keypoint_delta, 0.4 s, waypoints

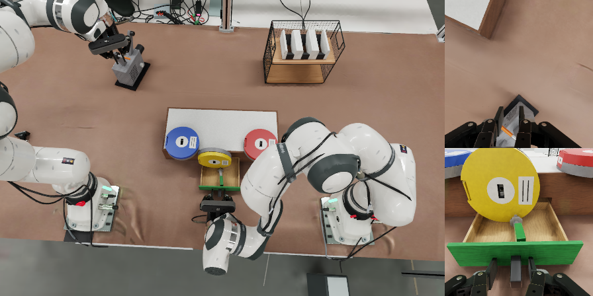R -5 1093 273, 5 52 85, 100 -1 -5, 48. L -394 819 736, 0 100 -1, -92 0 -39, 26. Camera 1116, 1 92 40, 100 -1 0

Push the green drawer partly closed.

R504489544501504496492506498 L500500500504500502496500498
